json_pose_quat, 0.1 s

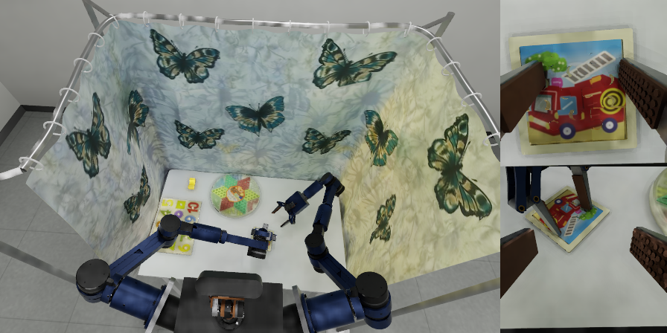R 437 -171 78, -40 65 -65, 85 53 -1, 75. L 378 -111 15, 34 -7 -94, -21 -98 0, 62. Camera -146 -44 1390, 57 2 -82, 6 -100 2
{"right": {"position": [0.437, -0.171, 0.078], "rotation": [0.368, -0.443, -0.792, -0.203], "gripper": 0.075}, "left": {"position": [0.378, -0.111, 0.015], "rotation": [0.018, 0.979, -0.103, 0.176], "gripper": 0.062}}

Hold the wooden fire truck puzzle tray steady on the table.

{"right": {"rotation": [0.369, -0.443, -0.792, -0.203]}, "left": {"position": [0.380, -0.113, 0.014], "rotation": [0.020, 0.978, -0.108, 0.175], "gripper": 0.061}}
